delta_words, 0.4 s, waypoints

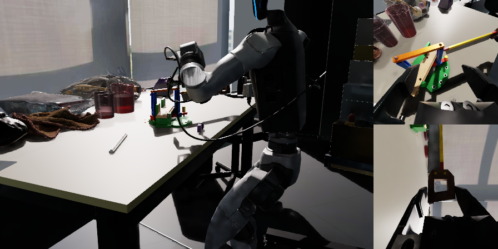R 161 213 1383, -98 3 18, -2 -100 2, 52. L -18 185 1179, -23 58 78, 96 0 29, 81. Camera 312, 0 26 97, 100 0 0

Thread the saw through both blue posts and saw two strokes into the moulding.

R right 2 away 3 cw 1 close 40 L left 1 tipaway 0 close 1
